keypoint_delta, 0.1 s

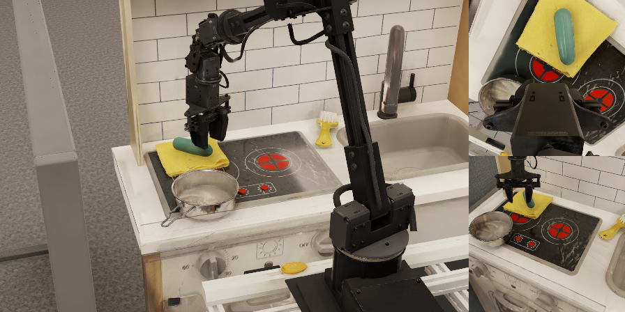R -41 570 1019, -3 100 -6, 63 7 77, 33. Camera 640, 0 51 86, 100 0 0

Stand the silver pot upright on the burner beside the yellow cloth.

R518498477489499497501502498
